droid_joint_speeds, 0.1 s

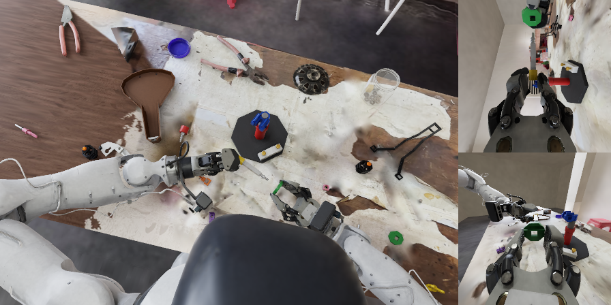R joints -62 -16 31 -126 -41 -11 -32, 325 -65 163, 41 88 26, 91 -42 -1, 40. L joints -2 -21 25 -120 109 28 12, 373 59 163, 36 -93 0, -1 -1 -100, 16. Camera 159 27 868, 31 7 -95, 22 -98 0

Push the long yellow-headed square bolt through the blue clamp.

[0.05, -0.21, 0.00, 0.06, 0.05, 0.02, 0.14, 1.00, 0.01, 0.00, 0.00, -0.01, 0.00, 0.01, 0.00, 1.00]
